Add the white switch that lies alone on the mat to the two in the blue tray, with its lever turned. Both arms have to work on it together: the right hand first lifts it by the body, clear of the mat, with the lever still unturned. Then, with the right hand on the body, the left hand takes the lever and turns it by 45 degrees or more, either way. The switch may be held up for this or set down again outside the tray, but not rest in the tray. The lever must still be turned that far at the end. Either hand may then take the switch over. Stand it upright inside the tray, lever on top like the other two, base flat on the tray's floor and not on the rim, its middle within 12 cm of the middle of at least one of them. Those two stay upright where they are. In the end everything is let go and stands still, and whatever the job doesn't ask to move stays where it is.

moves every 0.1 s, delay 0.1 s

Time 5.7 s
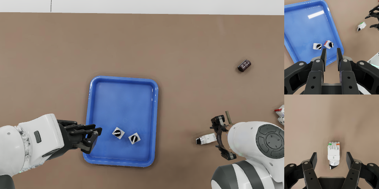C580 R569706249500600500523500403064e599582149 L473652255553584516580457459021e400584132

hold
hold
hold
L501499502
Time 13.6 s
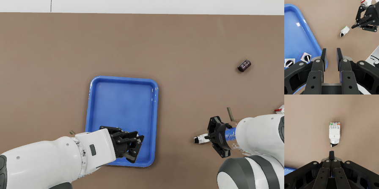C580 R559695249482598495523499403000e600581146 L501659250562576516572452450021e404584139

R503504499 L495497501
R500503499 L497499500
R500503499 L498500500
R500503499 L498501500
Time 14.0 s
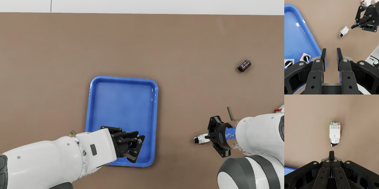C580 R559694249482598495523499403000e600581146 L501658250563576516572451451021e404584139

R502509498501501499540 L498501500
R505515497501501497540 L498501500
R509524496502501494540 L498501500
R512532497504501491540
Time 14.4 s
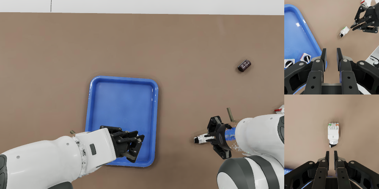C580 R560696248483598494522498403019e600581146 L501658250563576516572451451021e404584139

R511537499505502489539
R510539500505502489527 L501500498
R507538502504501491514
R505534504503501493500
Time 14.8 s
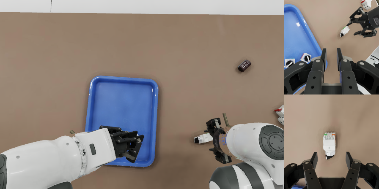C580 R563705246494600497521499402063e599582148 L501658250562576516572452451021e404584139

R503526505503501496500
R502522506502501497500
R502519506
R502518506
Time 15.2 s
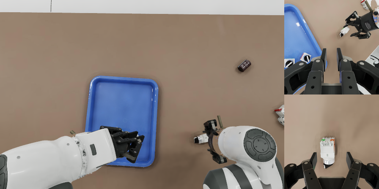C580 R564712245499600498520498402064e598582151 L501658250562576516572452451021e404584139

R502517507
R501517506
R501516506
R501515506
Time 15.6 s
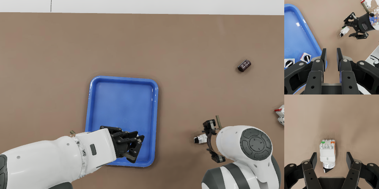C580 R564715245499600498520498402064e597582154 L501658250562576516572452451021e404584139

R501514506
R501512505
R501510505
R501508505
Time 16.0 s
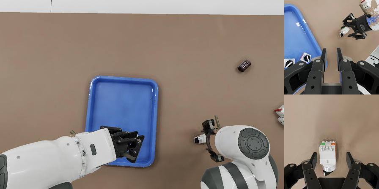C580 R564717245499600498520498402064e597583156 L501658250562576516572452451021e404584139

R501506505
R501506505
R501506504
R501505503
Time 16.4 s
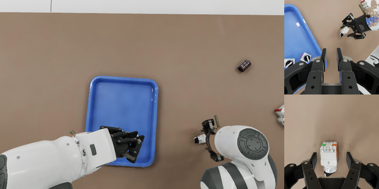C580 R564718246500600499520499402064e597583156 L501658250562576516572452451021e404584139

R500503502
hold
hold
R500498500
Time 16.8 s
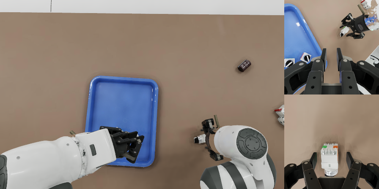C580 R564719247500600500520500402064e597583158 L500658250562577516572452451021e404584139

R500498500
R500498500
R500498500
R500498500
R500498500
R500498500
R500498500
R500498500
R500498500
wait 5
R500499499500500500460
R500499499500500500460
R500500499500500500460
R500500499500500500460
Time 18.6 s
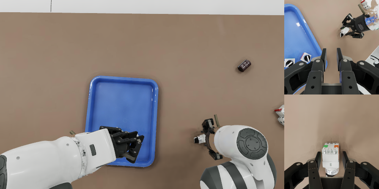C580 R564719247499600500520500402041e597583157 L500658250562576516572452451021e404584139

R500500498500500500466
R500501498500500500466
R500501498500500500466
R500501498
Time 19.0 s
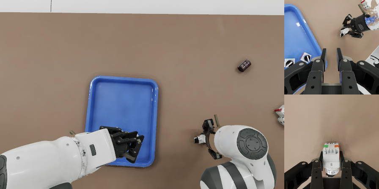C580 R564719247499600500520500402034e597583157 L500658250562576516572452451021e404584139

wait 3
R500492499 L505503500501501499500
R500485499 L510505500
R498470499499500503490 L518509500502503497500
R495457500498500507490 L526512500503504496500
R493458502498500508490 L527513501502504495500
R485455505498499513490 L529515502502505495500
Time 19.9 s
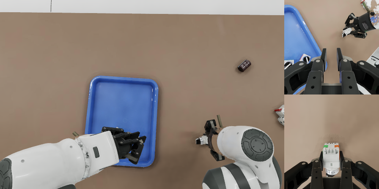C580 R565712246499600500519500402034e598582152 L503660249563576518572452449021e404584139

R477456507497498516490 L529515504502505495500
R472459508496498518490 L529513505503505495500
R465462511496498520490 L530513506503505494500
R458465513496498522490 L532512506503505493500
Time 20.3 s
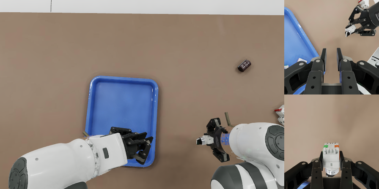C580 R561700247487599498518500402034e599582146 L508664249565574517569452446021e406584143

R462473513496498519490 L529510507503505494500
R460478514496498520490 L529510508503505494500
R459482515496498521490 L529509509503505493500
R465488515496498518490 L526507508503505494500
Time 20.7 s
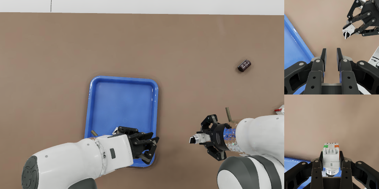C580 R551692248470595495518500402034e600581146 L512667249568571517566451442021e408584146

R467491516496497519490 L525507508503505494500
R469493517496498519490 L523506508503504494500
R470493517497498519490 L523506508502504494500
R477495516498498514490 L520504508502503495500
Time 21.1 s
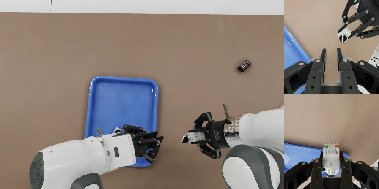C580 R544689249456589491518500402034e600582148 L515670250571569516562450439021e410584149

R479496515498498513490 L519504508502503496500
R479495514498498512490 L519503508502502496500
R479495514498498513490 L519503507502502496500
R480495515498498513490 L519503507501502496500
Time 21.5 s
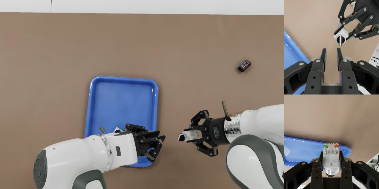C580 R540688250448585489519499402034e600582151 L517671250572568516560450438021e411585151

R484496515499499511490 L518502507501502496500
R484496515499499510490 L517503507501502496500
R483496515499499510490 L518503507501502496500
R484496514500499510490 L517503507501502496500
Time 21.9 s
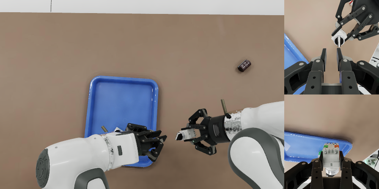C580 R538687251443581488519499402034e599582153 L518672250573567516560450437021e411585152

R486497514500499508490 L517502506501501496500
R489498513500499507490 L516501506501501497500
R490498512500499506490 L515500506501501497500
R490498512501499506490 L515500506501501497500
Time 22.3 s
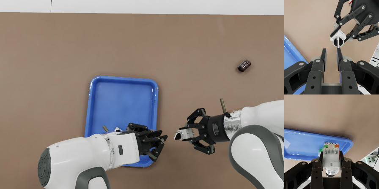C580 R537686251441579487519499402034e599582154 L519672250573567516559450437021e412585153

R490499512501499506490 L514500506501501497500
R492500511500499505490 L512501506
R495501508500499503490 L509502505
R497501505 L505501503
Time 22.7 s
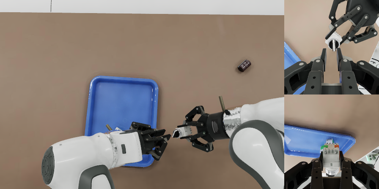C580 R535686254437577488519500402034e599583156 L521672251574565516558449436021e413586154

R499500502 L501499501
L499498500
R500498498 L498497499
R501498497 L497498498
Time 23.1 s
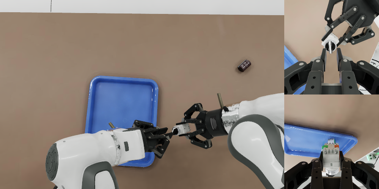C580 R534686255436576487520500402034e598583158 L523673252575564515557449436021e414586156

R501498497 L497498498
R501498497 L497499498
R501498497 L497499498
R501498497 L497499498
R501498497 L497499498
R501499497 L497499498
R501499497 L497499498
R502501497 L497500498
R501501498 L497501498
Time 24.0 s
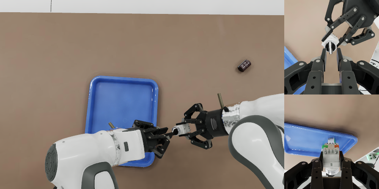C580 R534686255436576487520501402034e599583158 L523672252575564516557449436021e414586156

R501501499 L497502498
L498501499
hold
hold
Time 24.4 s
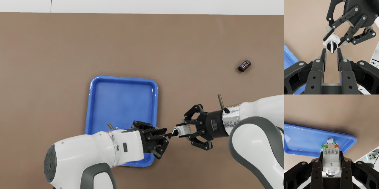C580 R534686254436576487520500402034e599583157 L522672252575565516557449436021e413586155

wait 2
L502502499
L504504499
L505506499
L507507500
L509509500
L510510501
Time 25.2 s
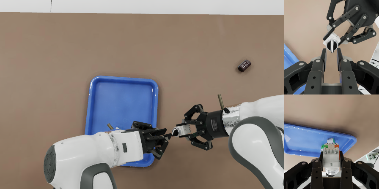C580 R534686254436576487520500402034e599583157 L522673252575564516557449436021e413586155

L512511502
L512512504
L513512505
L515511506
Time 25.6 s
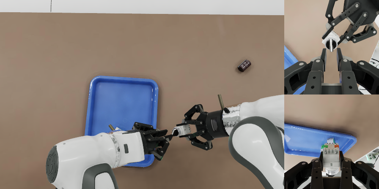C580 R534686254436576487520500402034e599583157 L523674251575564515557449436021e414586156

L516511507
L517510508
L518509509
L518508509
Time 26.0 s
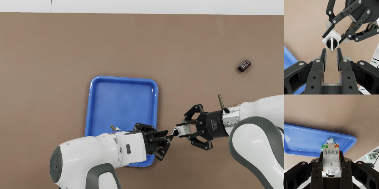C580 R534686254436576487520500402034e599583157 L524676250575565515557449436021e415586157

L516506509
L515505509
L513504508
L513503508
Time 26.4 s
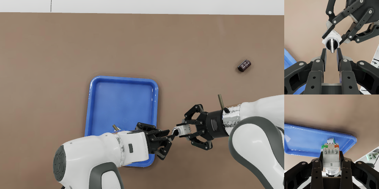C580 R534686254436576487520500402034e599583157 L525677251575565515557449436021e416587158

L512503508
L512503508
L511503507
L508503505
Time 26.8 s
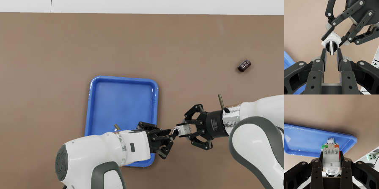C580 R534686254436576487520500402034e599583157 L527678252575565515557449436021e416587159

L505502504
L501500502
hold
L498499499
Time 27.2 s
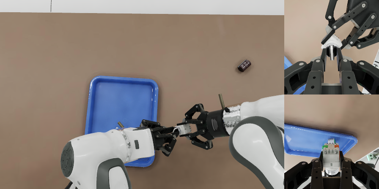C580 R535686255437576488519501402034e599583157 L529679253575565516557449436021e418588161

R499500498 L498499498
R499500498 L498499498
R499500498 L498499498
R499500498 L498499498
R499500498 L498499498
L498499498
L498499498
L498499498
L498499498
L498499498
L498499498
L498500498
L499500498
hold
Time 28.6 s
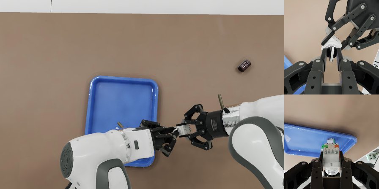C580 R534686254437576487520500402033e599583157 L528678253575564516557449436021e418588161

hold
hold
L500500499500500500478
L500500499500500500478
L500500499500500500479
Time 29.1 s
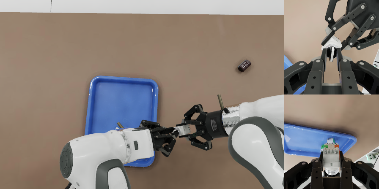C580 R534686254437576487520500402033e599583157 L528678253575564516557449436014e417588161

L500500500500500500492
R501500502 L500500500500500500492
R501500502 L500500500500500500493
R501500502
R501500502
R501500502
R501500502
R501500502 L500500500505505501492
R501500502 L500500500511510503493
R501500502 L500500500521519505493
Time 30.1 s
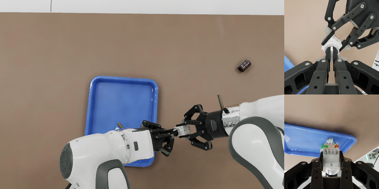C580 R534686254437576487520500402033e599583157 L528678253575564516556451433007e417588160

R501500502 L500500500529526506493
R501500502 L500500500535531508493
R501500502 L500500500537532508493
R501500502 L500500500537533508492
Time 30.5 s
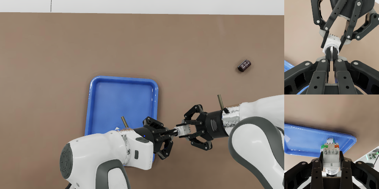C580 R534686254437576487520500402033e599583157 L528678252575564516538477410007e417588160

L500500501537533508493
L500500501535531508493
L500500501533529507493
L500500501527524506493
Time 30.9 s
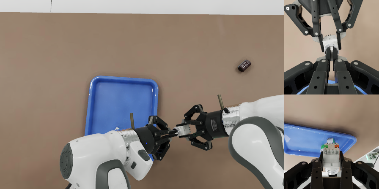C580 R534686254436576487520500402033e599583157 L528678252575565515506516402007e417588160

L500500501522519505493
L500500501513512503493
L500500501507506502493
L500501501503503501493
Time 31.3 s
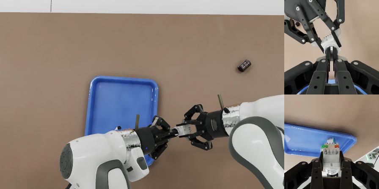C580 R534686254436576487520500402033e599583157 L528678252575565515488536408007e417588160

hold
hold
hold
hold
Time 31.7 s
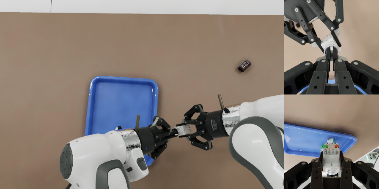C580 R534686254436576487520500402033e599583157 L528678252575565515486538409007e417588160

R501501501500500500530
R501501501500500500530
R501501501500500500530
R499501498499499500524
